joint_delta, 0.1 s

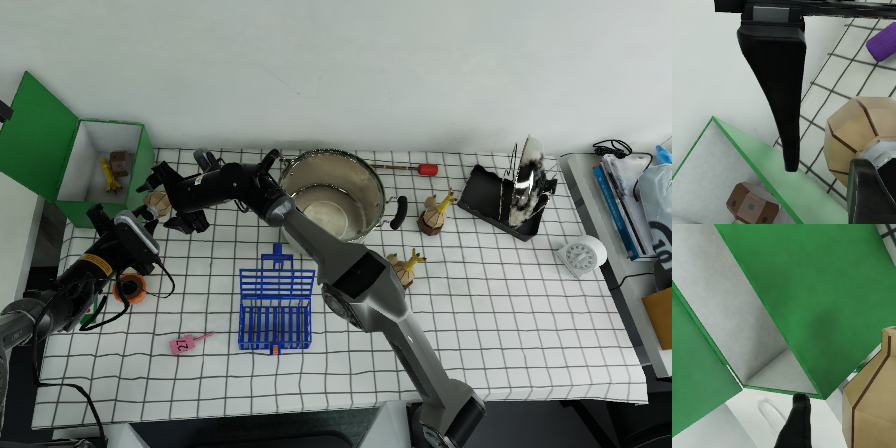R joints 42 144 -131 40 45 58, 421 193 119, 17 75 -64, -55 -47 -69, 75. L joints -1 94 -28 31 -43 31, 389 209 132, 85 -36 -39, -53 -50 -69, 25. Camera -1 12 864, 44 -19 -88, -10 -98 16

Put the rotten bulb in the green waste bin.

R486446580522485466501 L500501502499490506475
